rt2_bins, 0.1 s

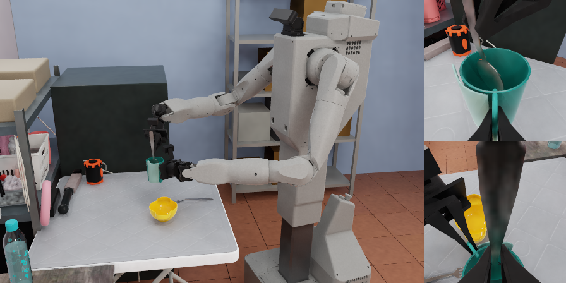R 691 -101 248, 34 76 -55, 91 -41 -1, 10. L 668 -57 177, 28 -92 -27, -96 -29 -1, 5. Camera 1050 1641 931, -32 -88 -34, -94 34 0

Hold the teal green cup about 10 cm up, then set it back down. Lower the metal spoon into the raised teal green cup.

0 128 128 123 128 128 128 255 128 128 128 128 128 128 255
